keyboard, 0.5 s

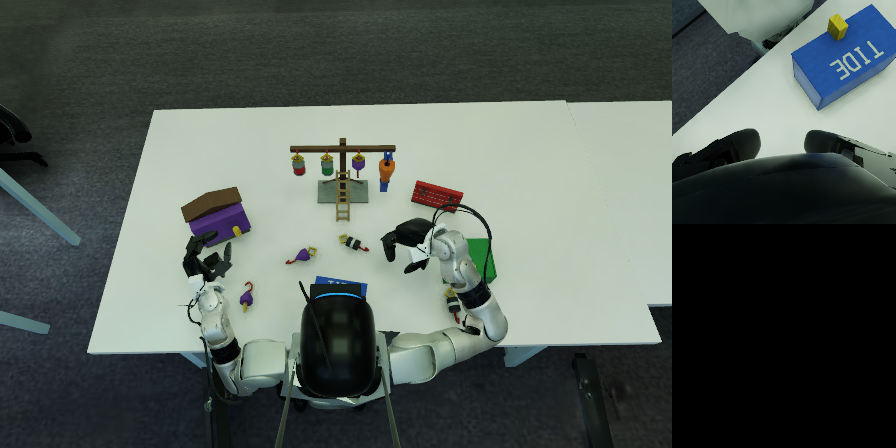R 131 837 351, -31 83 -46, -75 9 66, 33, tips -29 66 129, -30 106 124, -56 44 53. L -279 818 405, 57 -32 75, -81 -11 57, 33, tips 24 63 122, 30 108 124, 53 41 49. Camera 995, -2 88 48, 100 2 0

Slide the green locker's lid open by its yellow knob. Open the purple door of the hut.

R> d65 f6 w8 i1 e13 z6 L> a3 f33 w5 k8 q10 l3 x4
